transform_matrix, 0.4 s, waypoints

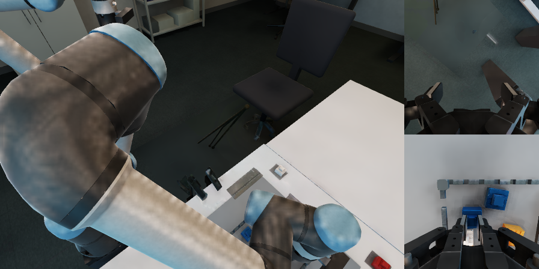R 447 -628 45, 0 0 -100, -100 -7 0, 15. L 327 250 307, -2 1 -100, -68 -73 1, 85. Camera 185 -579 712, 35 54 -77, 84 -55 0
right matrix: 0.073 -0.997 0.003 0.447 -0.997 -0.073 0.002 -0.628 -0.001 -0.003 -1.000 0.045; gripper: 0.015
left matrix: 0.732 -0.681 -0.021 0.327 -0.681 -0.732 0.006 0.250 -0.019 0.010 -1.000 0.307; gripper: 0.085

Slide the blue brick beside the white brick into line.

right matrix: 0.074 -0.997 0.002 0.461 -0.997 -0.074 0.002 -0.627 -0.002 -0.003 -1.000 0.044; gripper: 0.005
